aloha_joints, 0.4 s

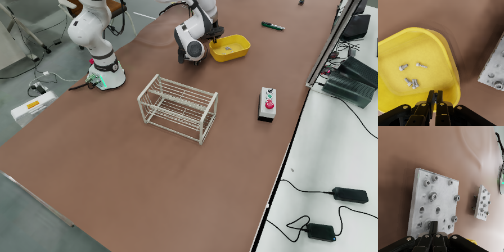R joints 15 23 15 -134 71 133 122, 339 -144 56, -33 69 -64, -28 58 77, 0. L joints -82 53 32 -71 -10 102 5, 394 -20 99, 8 36 -93, -84 -48 -26, 8. Camera 861 -1133 869, -30 51 -81, 87 50 -1
[-1.439, 0.923, 0.559, -1.231, -0.178, 1.786, 0.083, 0.09, 0.255, 0.406, 0.265, -2.339, 1.247, 2.316, 2.125, 0.00]

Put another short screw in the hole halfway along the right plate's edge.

[-1.954, 0.833, 0.821, -1.722, 0.097, 2.360, -0.701, 0.00, 0.255, 0.406, 0.265, -2.339, 1.247, 2.316, 2.125, 0.00]
